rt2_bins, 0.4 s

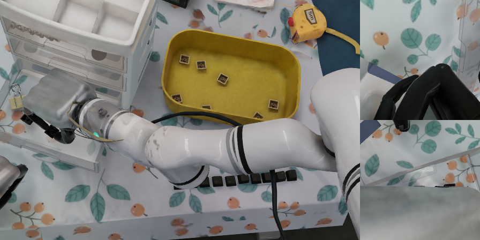R 357 104 35, -26 24 -93, 65 76 2, 14, tips -10 99 109, -27 114 136, -27 80 81, -39 88 64, -56 85 55. L 258 165 33, 5 -36 -93, 78 -57 26, 0, tips 1 100 104, 23 106 135, 24 80 83, 37 88 66, 53 88 56. Camera 2 9 866, 41 -13 -90, -7 -99 11

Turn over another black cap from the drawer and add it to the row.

0 111 91 151 102 79 153 241 128 128 128 128 128 128 128 128 128 128 128 128 128 128 128 128 128 128 128 128 128 255 128 128 128 128 128 128 128 128 128 128 128 128 128 128 128
